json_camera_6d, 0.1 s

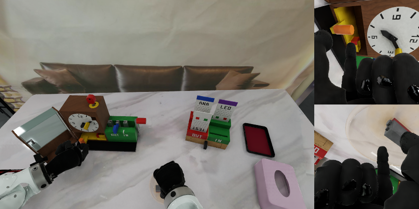R 26 281 528, -25 69 67, 0 70 -72, 27, tips -5 -139 184, 3 -173 179, -8 -135 90, 7 -131 85, 13 -128 73. L -325 178 616, -28 -2 96, 79 -58 21, 30, tips -27 139 182, -24 175 174, -19 137 89, -7 134 77, 6 123 69. Camera 617, -1 -71 -70
{"right": {"position": [0.026, 0.281, 0.528], "rotation": [0.967, 0.180, 0.180, 0.003, 0.698, -0.716], "gripper": 0.027, "thumb": [-0.005, -0.139, 0.184], "index": [0.003, -0.173, 0.179], "middle": [-0.008, -0.135, 0.090], "ring": [0.007, -0.131, 0.085], "little": [0.013, -0.128, 0.073]}, "left": {"position": [-0.325, 0.178, 0.616], "rotation": [-0.554, -0.814, -0.174, 0.786, -0.580, 0.215], "gripper": 0.030, "thumb": [-0.027, 0.139, 0.182], "index": [-0.024, 0.175, 0.174], "middle": [-0.019, 0.137, 0.089], "ring": [-0.007, 0.134, 0.077], "little": [0.006, 0.123, 0.069]}}

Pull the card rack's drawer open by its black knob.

{"right": {"position": [0.026, 0.281, 0.528], "rotation": [0.967, 0.180, 0.180, 0.003, 0.698, -0.716], "gripper": 0.030, "thumb": [-0.005, -0.140, 0.184], "index": [0.003, -0.173, 0.178], "middle": [-0.008, -0.135, 0.090], "ring": [0.007, -0.131, 0.085], "little": [0.013, -0.128, 0.073]}, "left": {"position": [-0.325, 0.178, 0.616], "rotation": [-0.555, -0.813, -0.175, 0.785, -0.581, 0.214], "gripper": 0.034, "thumb": [-0.027, 0.139, 0.182], "index": [-0.023, 0.174, 0.173], "middle": [-0.019, 0.137, 0.089], "ring": [-0.007, 0.134, 0.077], "little": [0.006, 0.123, 0.069]}}
